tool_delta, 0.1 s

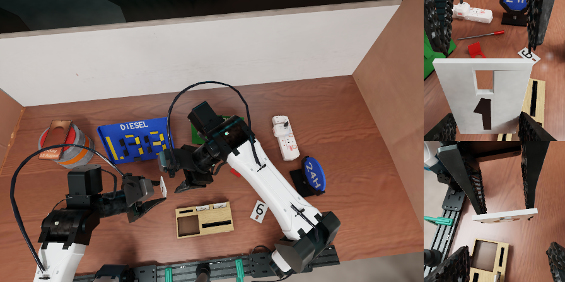R -104 578 172, -70 64 -31, -35 8 94, 58. L -157 616 152, 80 50 33, 38 0 -93, 43. Camera 878, -2 89 45, 100 2 0

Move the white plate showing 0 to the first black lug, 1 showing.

R481505467486495493499 L500500500500500500489
